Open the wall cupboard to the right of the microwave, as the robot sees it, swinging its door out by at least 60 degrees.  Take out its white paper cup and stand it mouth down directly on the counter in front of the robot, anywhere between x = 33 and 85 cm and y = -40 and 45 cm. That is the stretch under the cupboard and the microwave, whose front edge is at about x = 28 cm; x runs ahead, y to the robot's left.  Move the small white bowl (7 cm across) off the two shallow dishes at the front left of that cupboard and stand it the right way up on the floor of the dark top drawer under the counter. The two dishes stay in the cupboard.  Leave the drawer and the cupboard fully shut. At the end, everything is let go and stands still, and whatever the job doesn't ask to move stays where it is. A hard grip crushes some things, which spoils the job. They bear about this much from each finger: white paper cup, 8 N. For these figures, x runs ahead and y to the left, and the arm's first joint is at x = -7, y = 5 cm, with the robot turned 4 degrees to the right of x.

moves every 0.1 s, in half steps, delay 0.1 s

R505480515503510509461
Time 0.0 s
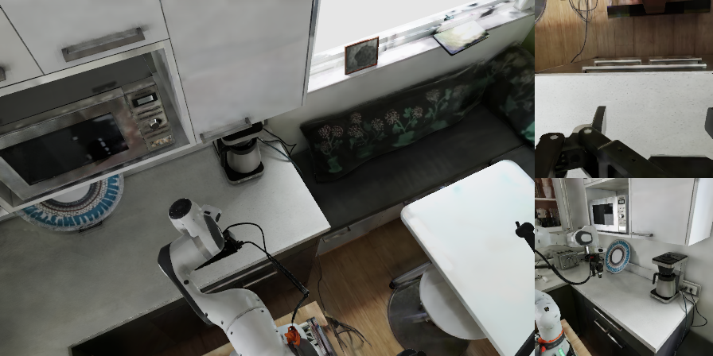C558 R458820375520598504409520464087e507752272

R511460532508518518461
R521418562514536535464
R529384585521550550473
R534360600524560559482
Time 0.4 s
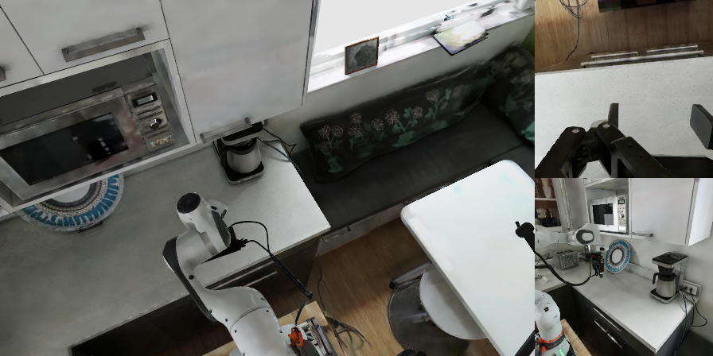C558 R460815380511599506404512474062e508752272

R536352606526564563491
R534350607526564563500
R532352607525564561500
R532354607524564559500
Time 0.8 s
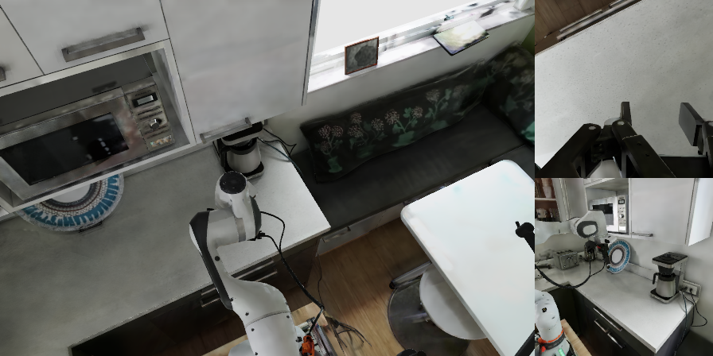C558 R466795396483597520402482504048e509753270

R533354609524564559500
R534356611523564562500
R536356612523564562500
R537356616521564562500
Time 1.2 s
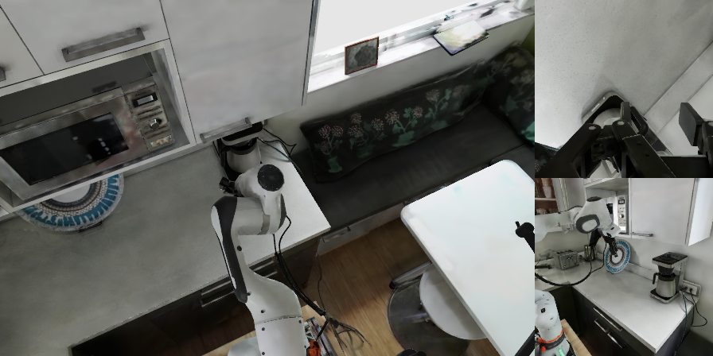C558 R472773411464584542418451529048e509753270

R539356616521564561500
R538358618521564561500
R539360620521562561500
R520402626517552551500
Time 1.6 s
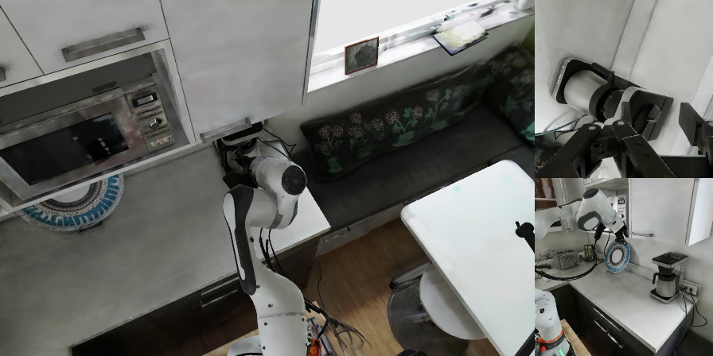C558 R477753427458564564450425543048e508752273

R503444632514542542500
R482492622507526527500
R474522610503516514500
R476524586501508508500
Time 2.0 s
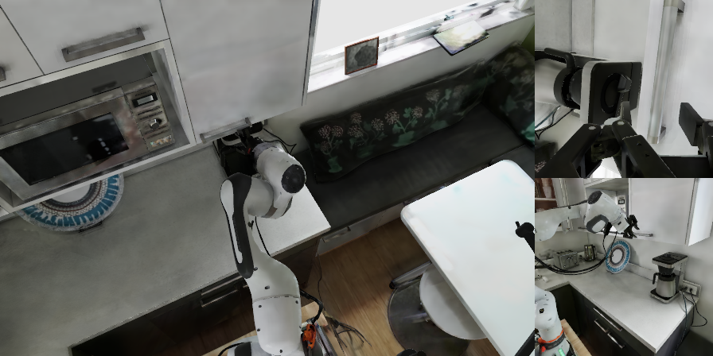C558 R478746443460551576474414544048e506749281

R479516568502506506500
R484502548502504506500
R488494534
R491486522
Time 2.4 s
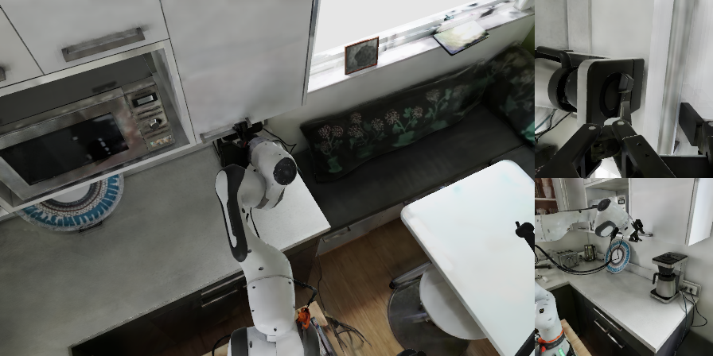C558 R475752453462552577476414546048e504748289

R494484515
R495482510
R495482510
R495484510
R495484510
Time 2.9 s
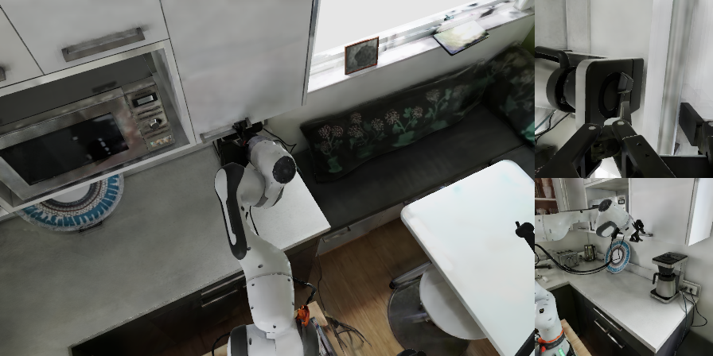C558 R475752454462551577476414546048e503748290

R494488508
R496492508
R498496505
hold
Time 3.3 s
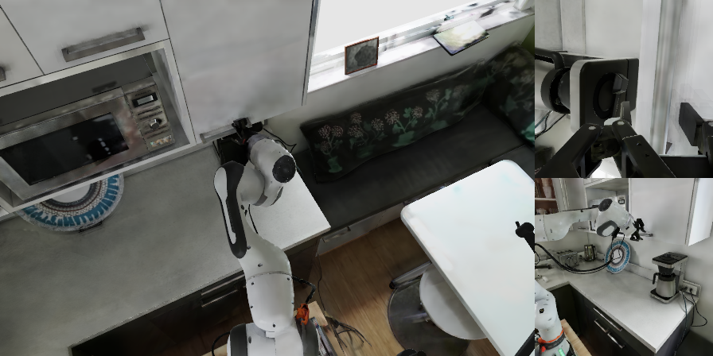C558 R474750455461550578478413545048e503748291

hold
hold
hold
hold
R498500505500500500460
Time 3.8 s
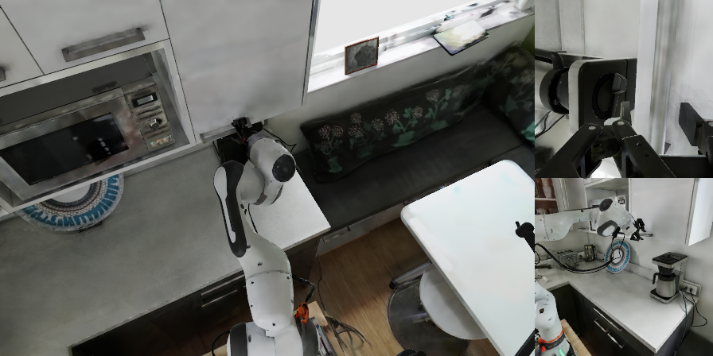C558 R474750455461550578478413545048e503748291

R493500511500500500460
R493500511500500500460
R495502510500500500464
R503502501499498498474
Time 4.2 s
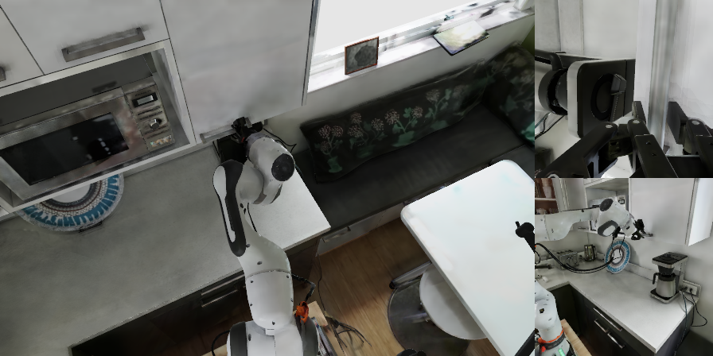C558 R473750456461550578478413545023e503748292

R508500491501496497482
R521502474502492495484
R533502455504488492484
R557502430506480487484
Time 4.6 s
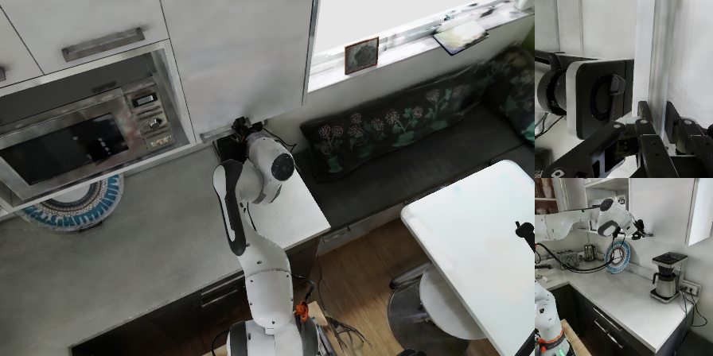C558 R473750456461550577478413544017e503748291

R579502408509474484490
R604502391513470481490
R625502384516468480490
R644502388521468480490
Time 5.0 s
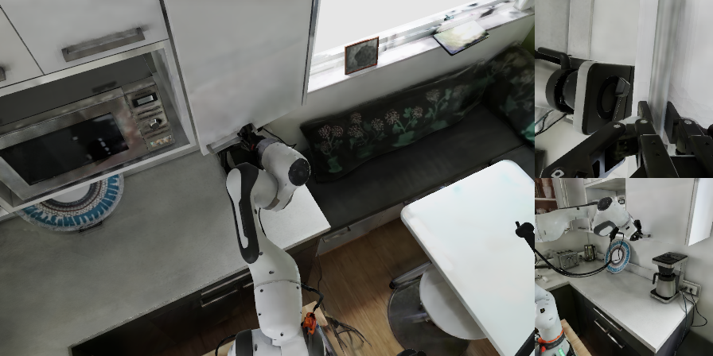C558 R480750447454550573469414539017e507749285

R653502397524470483490
R655500416525472485490
R652500431525472487490
R648500452524472490490
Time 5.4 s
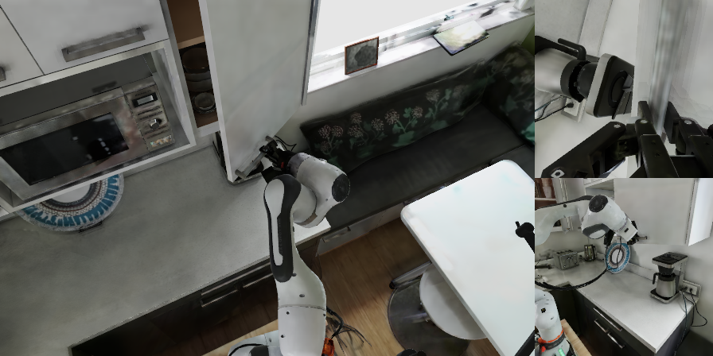C558 R499750433446547570458413526017e515752276

R642500464524472490490
R639500480522470490490
R636502490523470492490
R630502502521470493490
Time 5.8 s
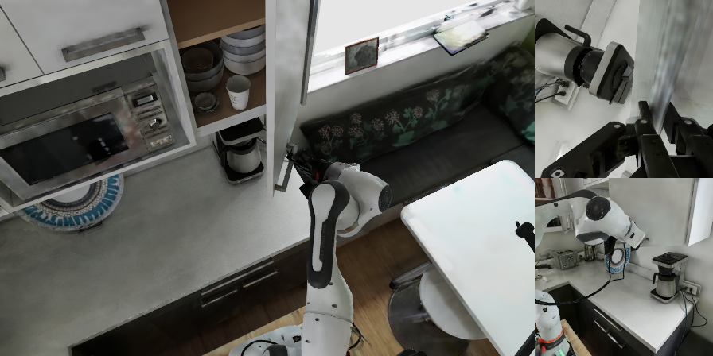C558 R520749427438541567453412510017e522754275

R626502510519472494490
R616502520516474492490
R608502525516476492490
R589502527514478491490
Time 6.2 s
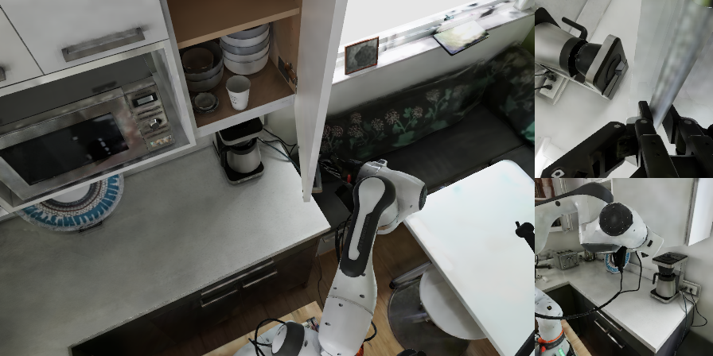C558 R538749428428533562455411495017e529754286

R575502527511482490490
R554502522509488489490
R538502519508492491490
R523502513506494492490
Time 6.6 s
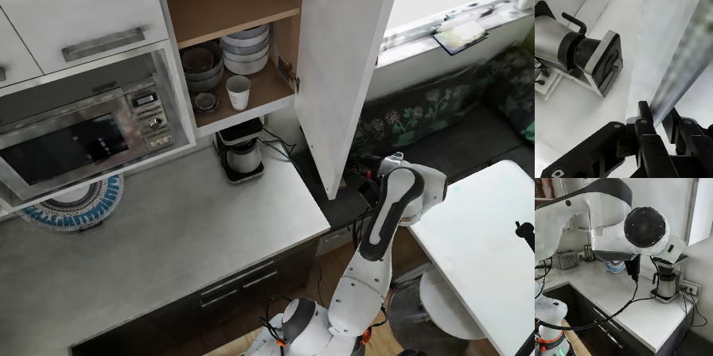C558 R549749431423530557456411487017e534755298

R511502509504496492490
R506502506504498492490
R504502505504498492490
R501502504504498494490
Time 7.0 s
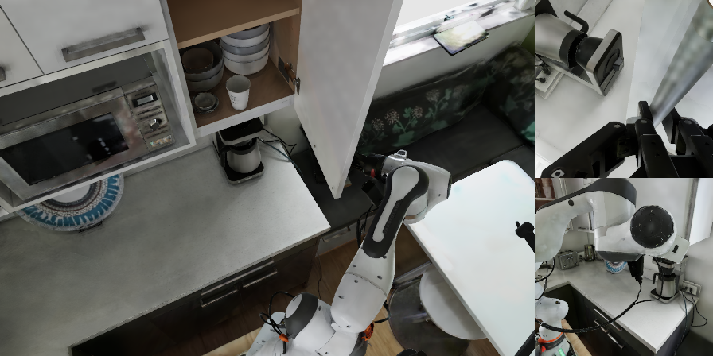C558 R551749432423530556455412486017e536756300

R501502504504498494490
R501502504504498494490
R501502504504498494490
R525504504502512495540
R547504507502524495540
R588494479503536478540
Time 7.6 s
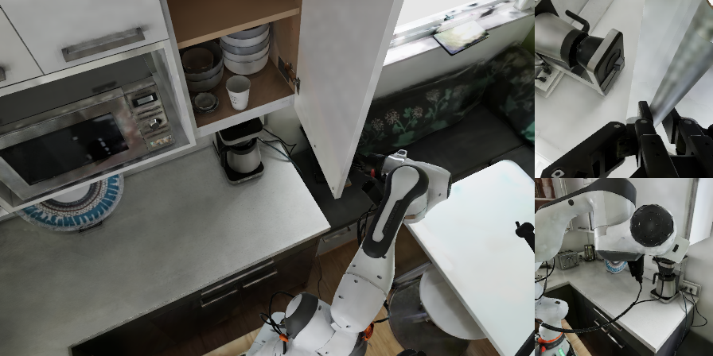C558 R552748432424531558454412486021e535755300

R615494440498542463540
R623492403493532443540
R620494381489522430540
R607488367484510423536
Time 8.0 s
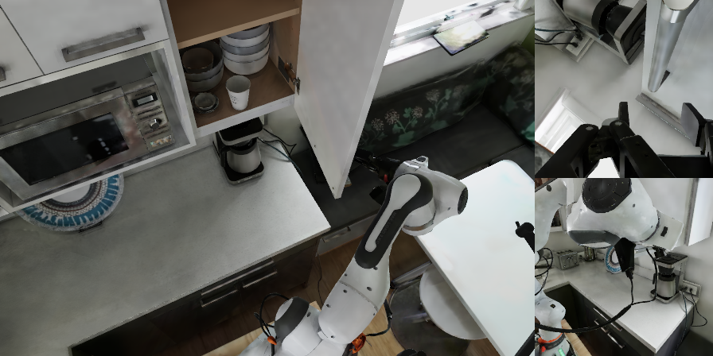C558 R567742424443541571436423494055e528753295

R594478354483502419527
R555478344482492424519
R518480335483482430510
R454494347485472455500
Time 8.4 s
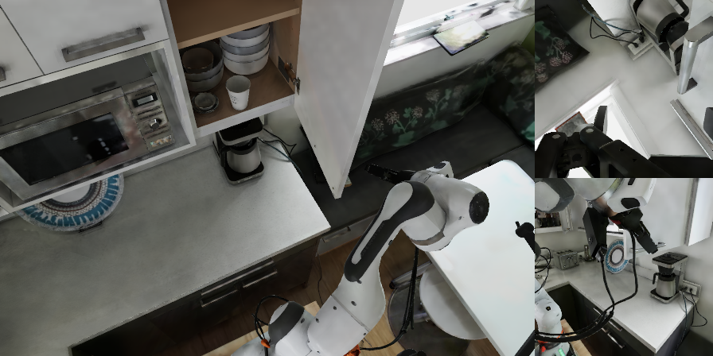C558 R579737405466564569411454499086e525752290

R406506361487464475500
R373520376489458491500
R358532386491456499500
R351538392491454503500
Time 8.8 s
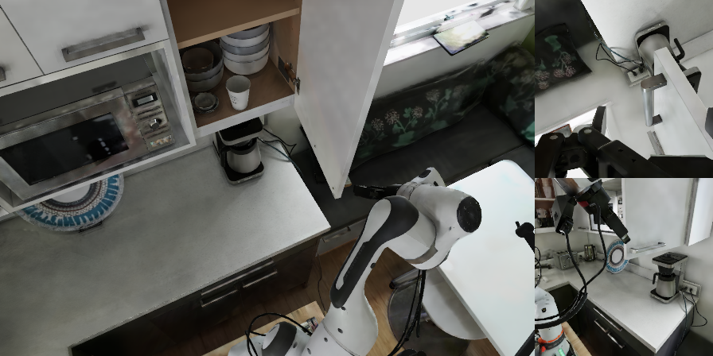C558 R566733388466572561407467487087e522753280

R347540391491454505500
R347540391491456505500
R346540390489458506500
R368538403491464503500
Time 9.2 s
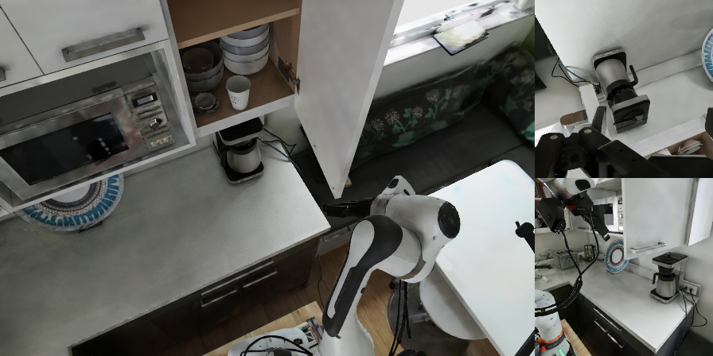C558 R543734375452572550413464467087e521756269

R389536417491472505500
R429532440493482504500
R459528459493490504500
R479524469493496504500
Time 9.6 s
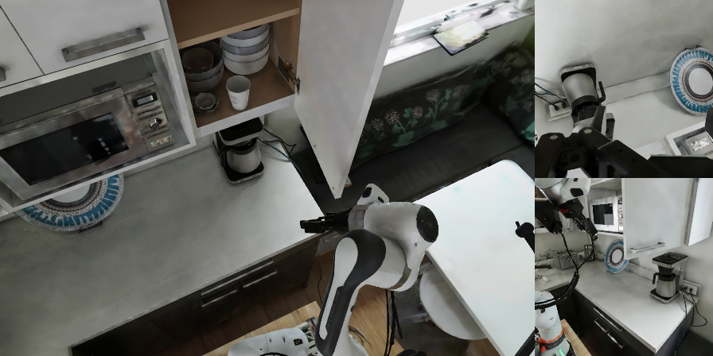C558 R529736366446573542418463456087e521759261

R485522475493498504500
R487520479493498504500
R488518479495498504500
R492514482
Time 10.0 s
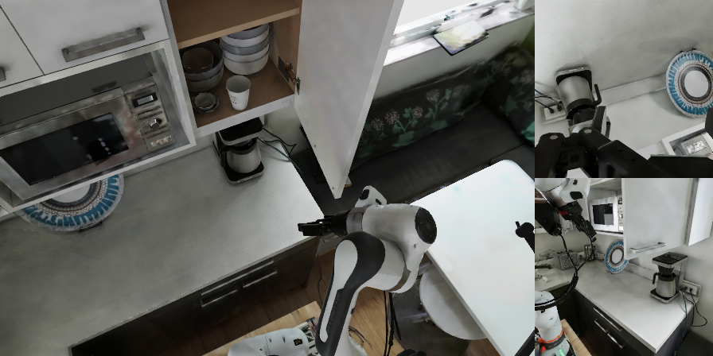C558 R527737365444573540419462456087e521760260

R495510485
R497504491
hold
hold
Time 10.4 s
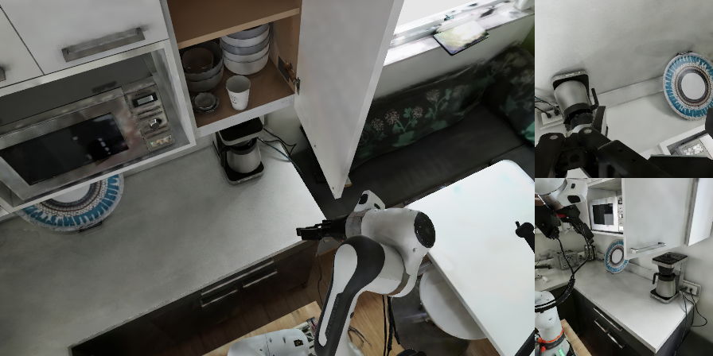C558 R526739363443573539419461456087e520760258

R501500504
R501500504
R501498504
R501498504
R501498504
R501498504
R501498504
R501498504
R501498504
R501498504
R501498504
R501498504
R501496502
R503496501
R503496501
R496492506e499498504
R480482517508496499500e491494505
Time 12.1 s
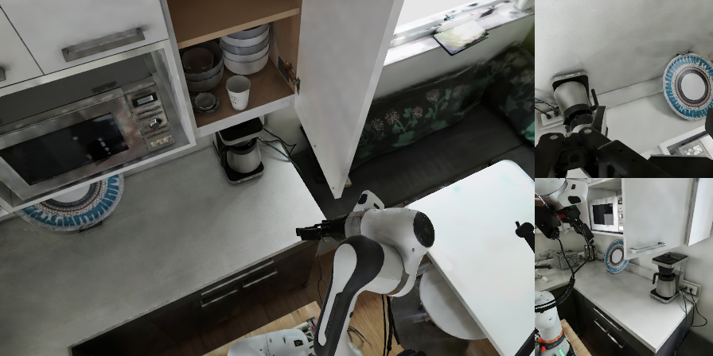C558 R526739363443573539419460456087e520760258

R455466536519492500500e481492506
R426448557529486499500e469488508
R401436576540482499500e453482512
R382428593548478498500e439480514
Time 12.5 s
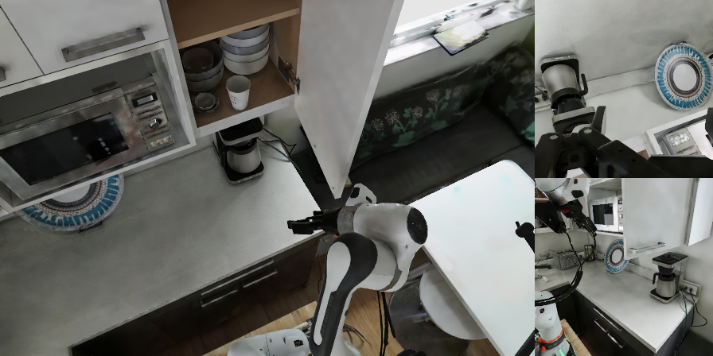C558 R518732368440568543422463449087e518759259

R368426610555478500500e427478516
R362426621560480503500e420478521
R359428632563482504500e417480524
R365434639564488508500e416482526
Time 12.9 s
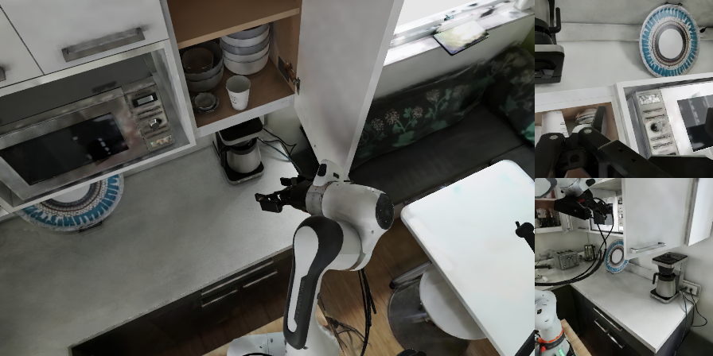C558 R495717384432552552431478431087e509756263

R378444645565494510500e417484530
R397458651561502513500e419486534
R421478654558510514500e422490537
R448498657551518514500e428492542
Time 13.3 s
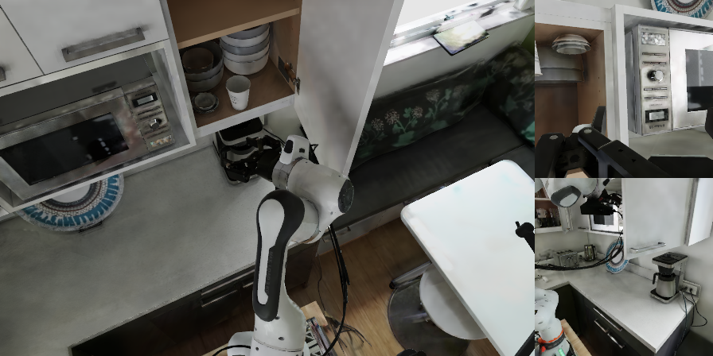C558 R474705407426526562435496424087e498753270

R477522656543526515500e432494542
R503546651534534514500e439496544
R527568641527540512500e445498542
R544588629520544510500e450500538
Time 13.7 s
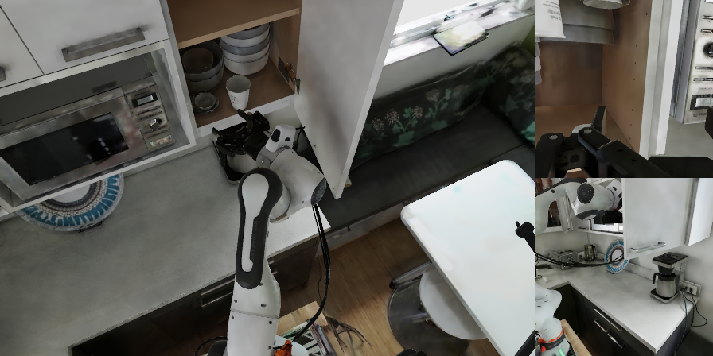C558 R469706432433503574426503432087e489751278

R555602612513544506500e455502536
R561610593507544502500e460502532
R561610572502540499500e465504527
R554600553499534498500e471504520
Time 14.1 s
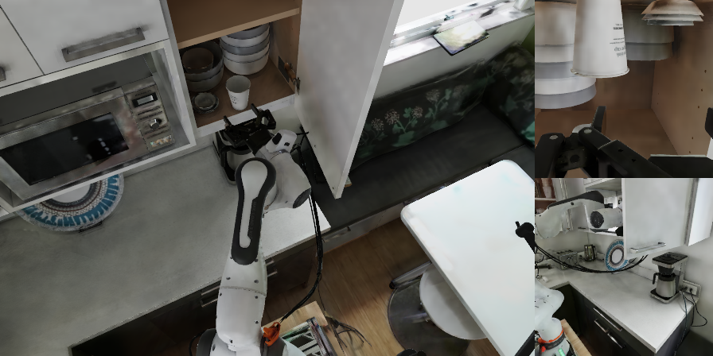C558 R477720451450493586413500450087e484750285

R543584534497528497500e475504513
R529560518498520494500e480504505
R514536504499512492500e482504498
R505520496501508489500
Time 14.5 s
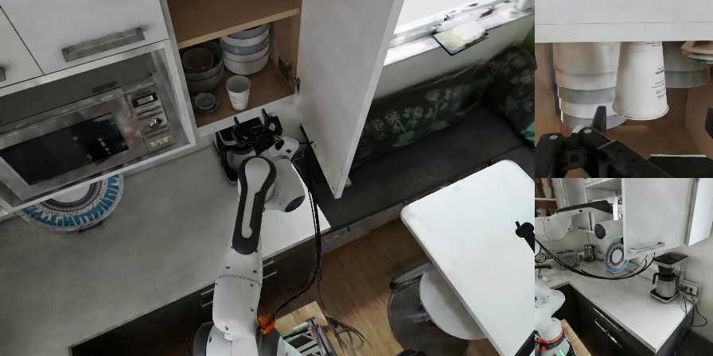C558 R484731458461493592408496461087e482750289

R502514493501506489500
R499512492501506489500
R497512491501504491500
R497512491501504491500
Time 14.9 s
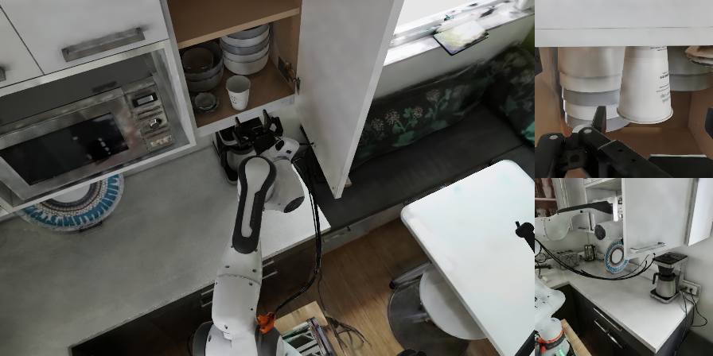C558 R485731459463494593407496462087e482750289

R497510491501504491500
R499508490500502494500
R499504490
R500502494
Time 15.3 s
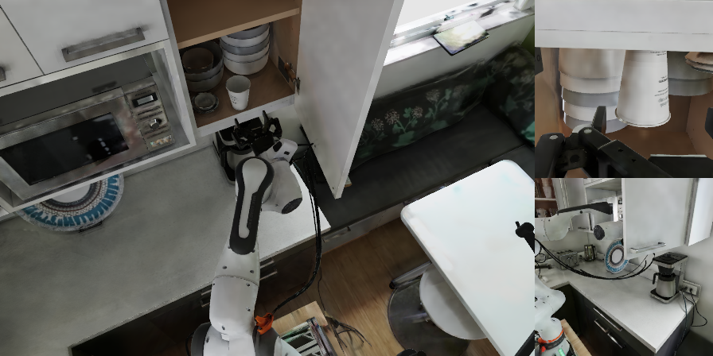C558 R484732458464495593407500464087e481750289

hold
hold
hold
hold
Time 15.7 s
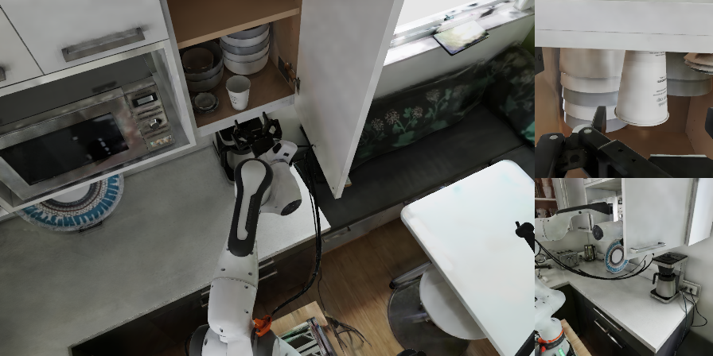C558 R484733457464495593407500464087e480751288

hold
R487498536
R474496568
R464494599
R463488622
R468486625
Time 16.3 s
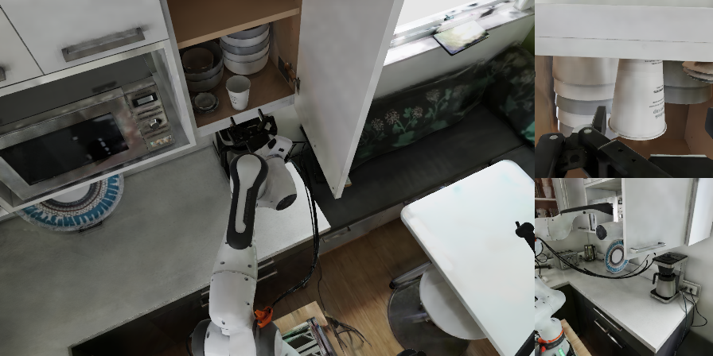C558 R480734463464496593407500464087e482750293

R476482622
R484480607
R489478592
R495480565
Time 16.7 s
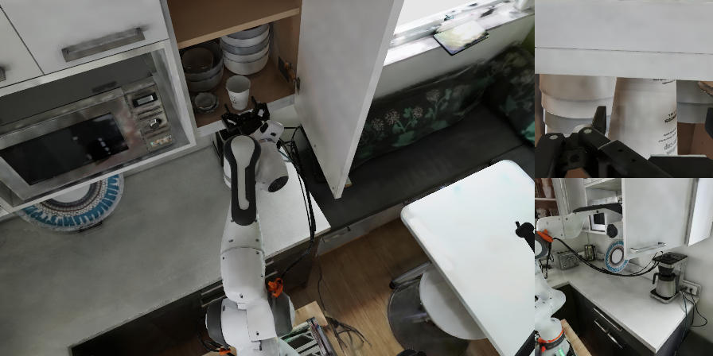C558 R475735477463497593407500463087e490749307

R498480543
R499484528
R498486518
R494488513
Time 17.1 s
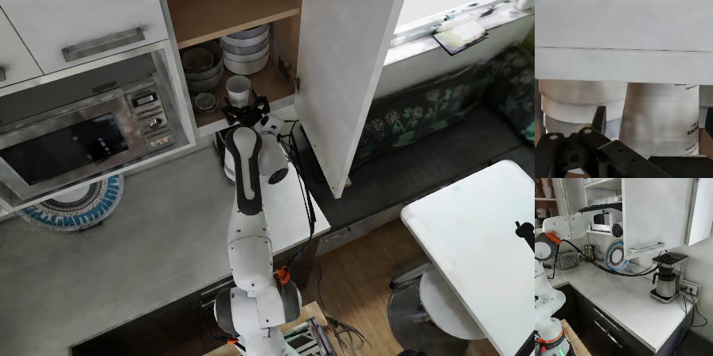C558 R475734483463496593407499463087e494750314

R494490513
R495494510
R497498510
R500500506
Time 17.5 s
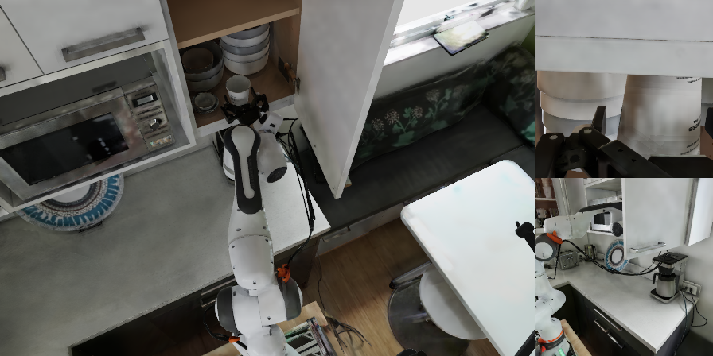C558 R474732483464495593407500464087e494750315

hold
hold
hold
hold
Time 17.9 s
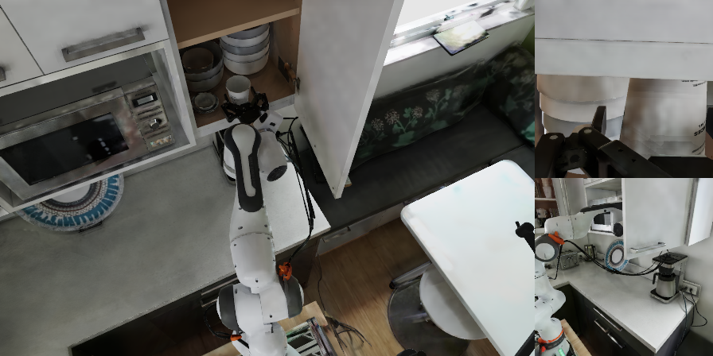C558 R474732485464495593407500463087e495750316

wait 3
R501500497500502500483
R501500497500502500483
R499500498500500500485
R499500498500500500495
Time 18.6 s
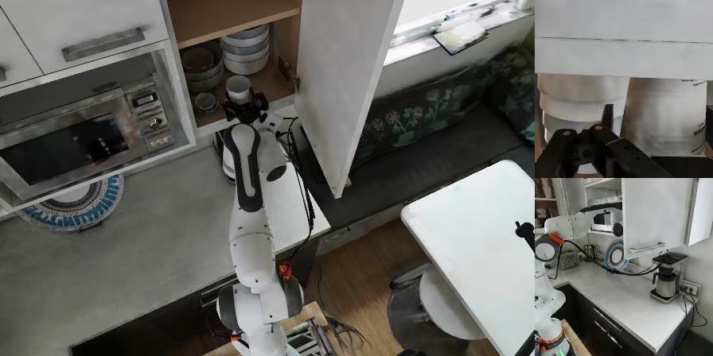C558 R474732484464495593407500464072e495750316

hold
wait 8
R499462498
R499422498
R510432473
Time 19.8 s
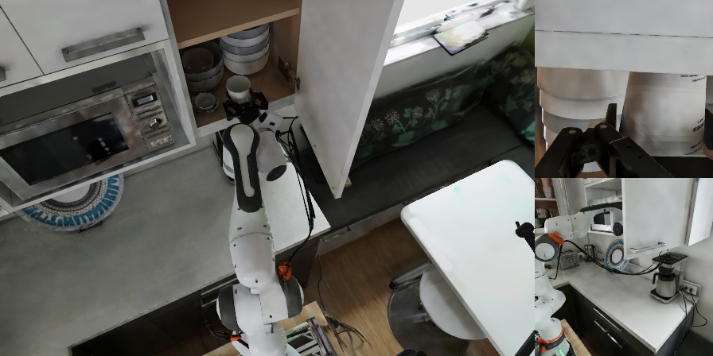C558 R474730484464495593407501464070e495750315

R519462449
R534492413
R544508380
R552514360
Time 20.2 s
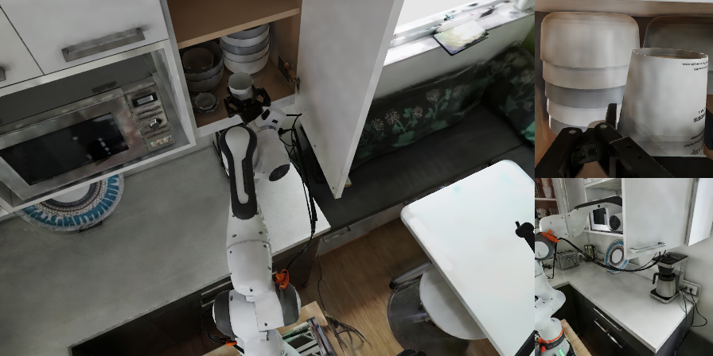C558 R477722478464493593407500464070e492749309

R550516350
R539522366
R528528389
R511530427495498504500
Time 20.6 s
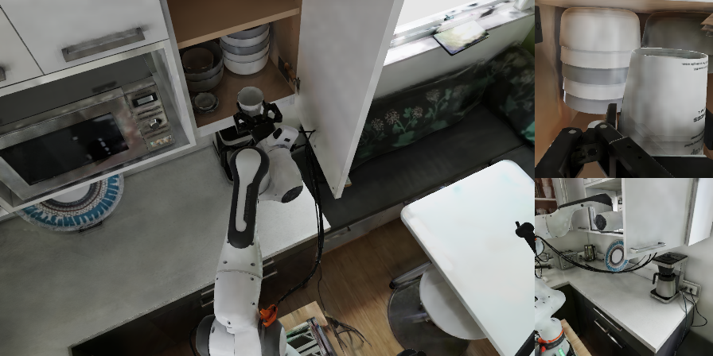C558 R485720460465493593406503465070e483750292

R501530460493496504500
R494526483494496506500
R492522494496496506500
R492518501496496506500
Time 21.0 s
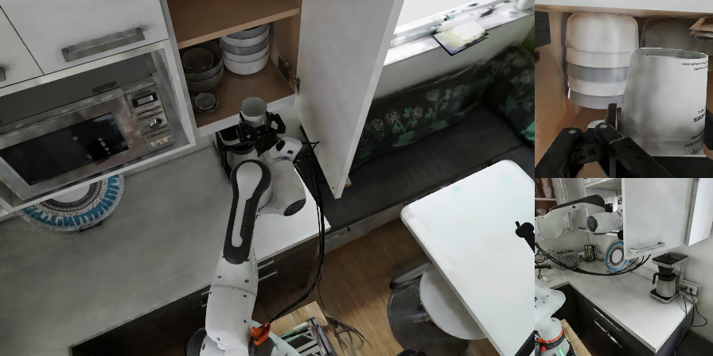C558 R487722453466494594406503466070e479751285

R492514501496496506500
R492510501497496503500
R496504499
hold
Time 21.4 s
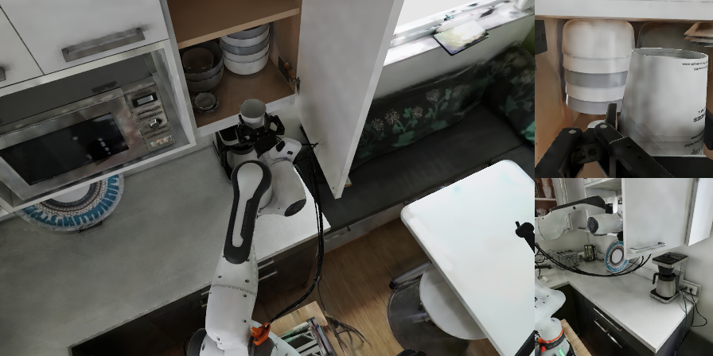C558 R486724453464495593407500464070e479751285

hold
hold
hold
hold
hold
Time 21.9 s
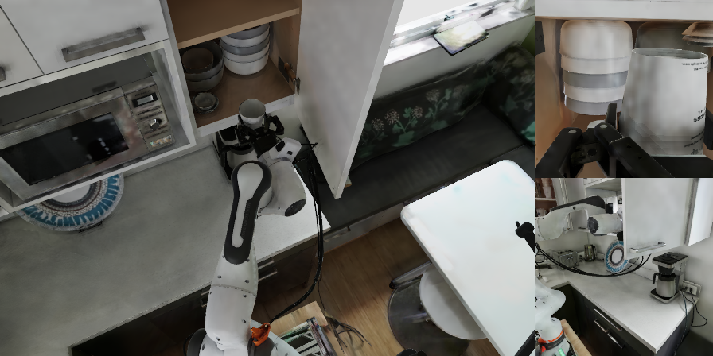C558 R486724453464495593407500464070e479751285

hold
hold
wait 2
R496526495498500501500
R494554489
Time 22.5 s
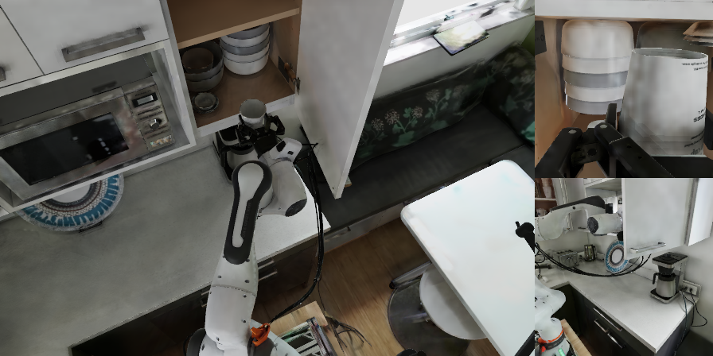C558 R486724452464495593407500464070e478752285

R490602478494498502500
R487638467492498501500
R483662457492498501500
R479672452492498501500
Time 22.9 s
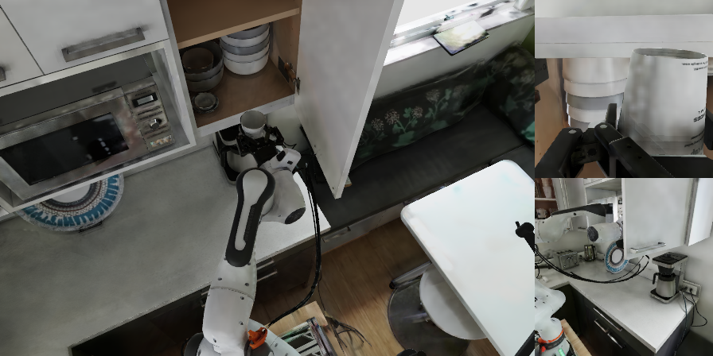C558 R486738451464497593407495463070e477753282

R483674449490496501500
R485674448491494503500
R497672454487490511500
R506670462485488518500
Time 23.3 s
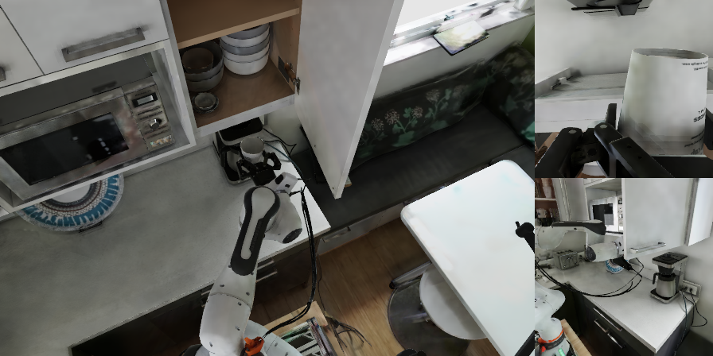C558 R484765445462502593408489463070e475755276

R523668473480484528500
R534666482476482536500
R540666493474480541500
R543670502471478546500
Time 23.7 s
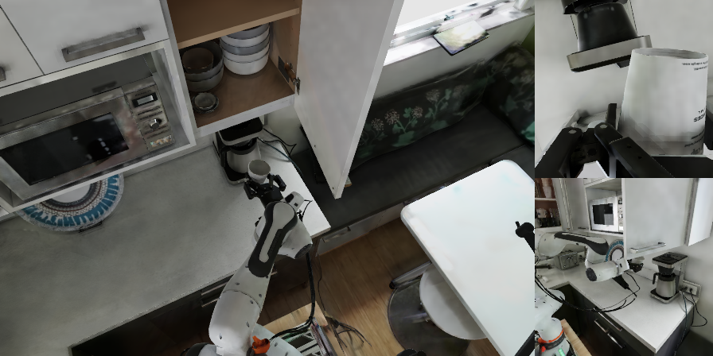C558 R489790440456506589414471459070e478753278

R543676509465478552500
R544678512462476555500
R548676517452480565500
R551674521444482572500
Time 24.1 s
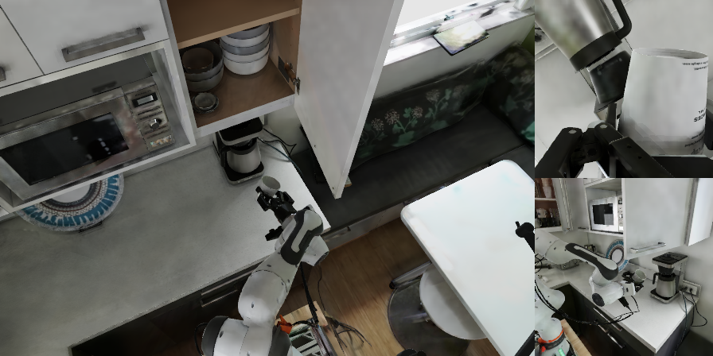C558 R497814438446506584430442459070e489749291

R551660527438486578500
R549646532435490581500
R546638537431490583500
R544634536431490583500
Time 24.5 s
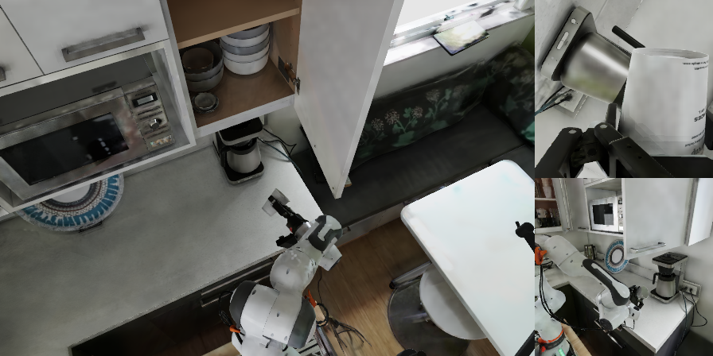C558 R506836439440506580463409479070e504749310

R539624533429492583500
R533618529428494581500
R521602525428494581500
R511586520428496581500
